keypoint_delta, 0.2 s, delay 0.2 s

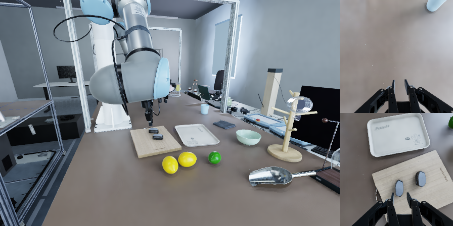R -121 376 962, 15 99 -1, -2 0 -100, 42. L -44 361 1498, 0 100 0, 29 0 -96, 33. Camera 464, 0 31 95, 100 0 0

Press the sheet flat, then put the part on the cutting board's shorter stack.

R518491500464502498465503507 L500500500501500496499500504
